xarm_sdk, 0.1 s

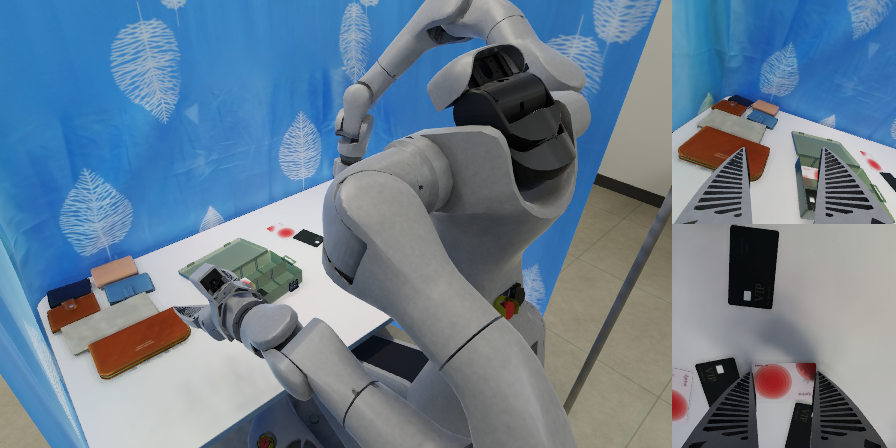R 470 -170 15, 9 5 -99, -47 88 0, 79. L 350 298 159, 92 0 -40, 13 -95 29, 94. Camera -309 504 756, 63 -53 -56, -64 -77 0
right.set_servo_cartesian([470.5, -170.0, 15.4, -179.8, 5.9, -151.8])
right.set_gripper_position(559)
left.set_servo_cartesian([350.0, 298.3, 158.6, 143.6, -60.3, 40.2])
left.set_gripper_position(664)

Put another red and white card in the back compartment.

right.set_servo_cartesian([469.3, -165.0, 25.9, -179.8, 5.9, -151.9])
right.set_gripper_position(522)
left.set_servo_cartesian([350.0, 298.0, 158.5, 143.6, -60.3, 40.2])
left.set_gripper_position(673)
